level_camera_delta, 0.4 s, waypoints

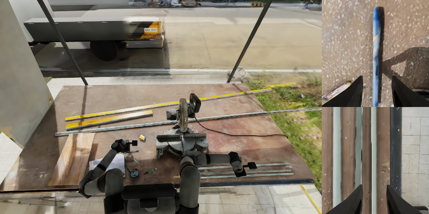R 562 1076 345, 48 88 1, 3 0 -100, 25. L -290 1144 551, 20 98 2, 15 -1 -99, 32. Camera 1187, -1 73 68, 100 1 0

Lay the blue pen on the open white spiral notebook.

R500500500500500500501 L509528503501502499501
